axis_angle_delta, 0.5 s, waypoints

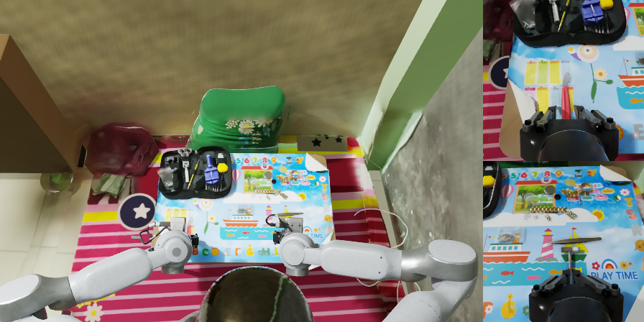R 427 -137 19, 47 0 -88, 0 -100 0, 4. L 407 181 15, 39 0 -92, 0 -100 0, 31. Camera 7 25 1304, 47 -1 -88, 0 -100 2

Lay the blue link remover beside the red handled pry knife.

right position: -0.1 0.1 -0.4; rotation: -0.59 0.80 -0.09 0.2; gripper: 2.2
left position: -0.1 -0.2 -0.2; rotation: -0.02 0.97 -0.26 0.3; gripper: 3.2
